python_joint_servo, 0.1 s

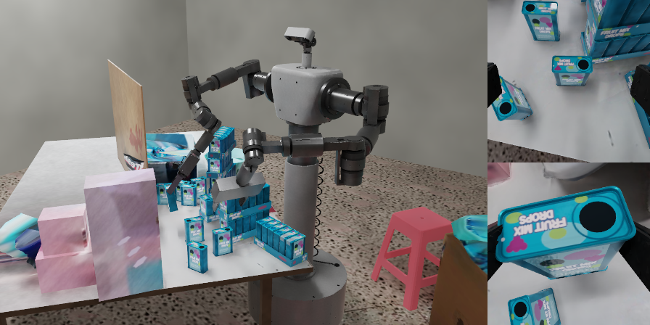R joints -12 99 4 -63 38 85 106, 645 -68 200, 62 -12 -78, -46 -86 -23, 75. L joints 3 59 -1 -62 -127 74 75, 580 266 241, -10 -64 -76, -99 16 -1, 94. Camera 1334 1479 922, -53 -78 -34, -83 56 0
right.servo_j([-0.212, 1.733, 0.070, -1.094, 0.655, 1.488, 1.845])
right.gripper.move(0.075)
left.servo_j([0.052, 1.026, -0.009, -1.085, -2.213, 1.293, 1.301])
left.gripper.move(0.094)

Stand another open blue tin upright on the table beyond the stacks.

right.servo_j([-0.273, 1.790, 0.101, -0.925, 0.576, 1.321, 1.699])
right.gripper.move(0.063)
